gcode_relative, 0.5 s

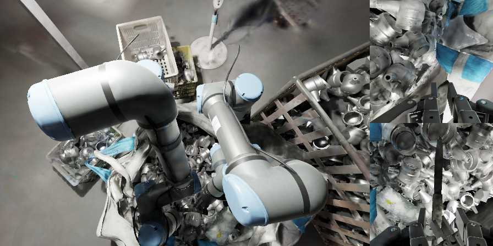R 529 11 648, -7 25 -97, -97 -26 0, 39. L 509 79 592, 61 -36 -70, 78 17 60, 15. Camera 368 6 1542, -28 -5 -96, -16 99 0

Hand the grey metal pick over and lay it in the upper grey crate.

T1 G91 G1 X0.1 Y6.5 Z-23.3 A0.0 B0.0 C-0.7 S39.7
T2 G91 G1 X0.0 Y1.2 Z-1.4 A0.0 B0.0 C0.0 S0.0
